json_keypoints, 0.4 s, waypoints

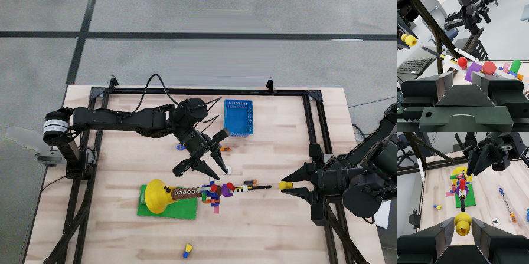R -123 -193 348, 6 81 -58, 98 -15 -11, 23. L -77 -32 295, -71 -65 -27, -47 72 -52, 26. Camera -296 25 1045, 42 0 -91, 1 -100 0
{"right": {"points": [-130.0, -290.5, 417.5, -144.1, -189.7, 350.5, -101.6, -196.1, 345.9]}, "left": {"points": [7.5, 46.6, 327.5, -88.0, -15.3, 283.0, -66.4, -48.5, 306.9]}}

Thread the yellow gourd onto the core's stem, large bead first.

{"right": {"points": [-129.7, -284.6, 413.2, -132.7, -185.4, 345.0, -113.0, -188.2, 343.0]}, "left": {"points": [7.6, 47.5, 327.4, -88.1, -13.9, 282.3, -65.8, -48.2, 306.8]}}
